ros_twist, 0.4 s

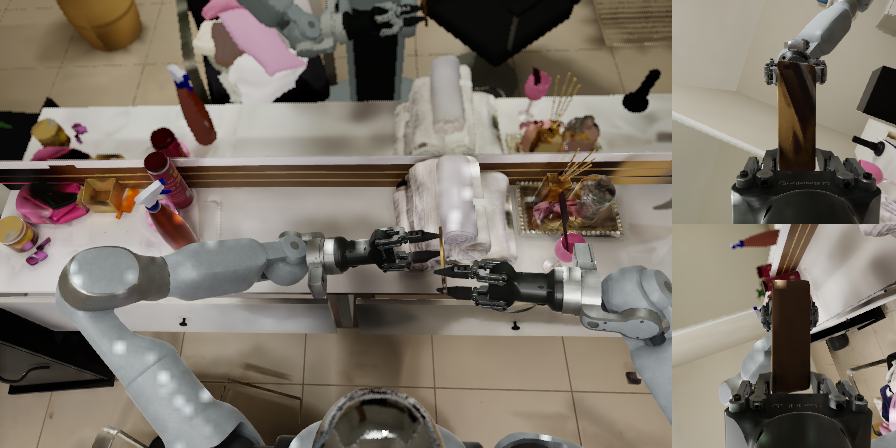R 306 -113 331, 17 95 -25, -35 -18 -92, 45. L 386 -113 300, 2 -98 19, -34 -18 -92, 45. Camera 5 2 1155, 45 8 -89, 3 -100 -7

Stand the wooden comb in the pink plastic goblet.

right_twist: {linear: {x: 0.000, y: 0.000, z: 0.001}, angular: {x: 0.00, y: 0.02, z: 0.00}}
right_gripper: {position: 0.000}
left_twist: {linear: {x: 0.000, y: 0.000, z: 0.000}, angular: {x: 0.00, y: 0.00, z: 0.00}}
left_gripper: {position: 0.062}
